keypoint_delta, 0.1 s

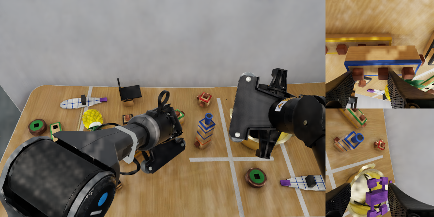R 197 437 322, -8 77 63, 19 -61 77, 50. L -68 584 351, -34 86 38, -77 -2 -64, 45. Camera 661, 0 80 60, 100 0 0

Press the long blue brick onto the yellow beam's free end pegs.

R500500500499503497500497503 L499506498510501510490500493
